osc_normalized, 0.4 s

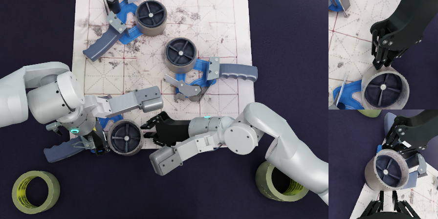R 272 55 56, 8 78 -62, 82 30 49, 15. L 238 153 61, -21 -14 -97, -91 -34 24, 14. Camera 165 2 828, 20 2 -98, 1 -100 -1

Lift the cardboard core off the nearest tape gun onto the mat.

[0.001, -0.002, 0.221, 0.000, 0.000, 0.000, 0.58, 0.002, 0.001, 0.214, 0.000, 0.000, 0.000, 0.59]
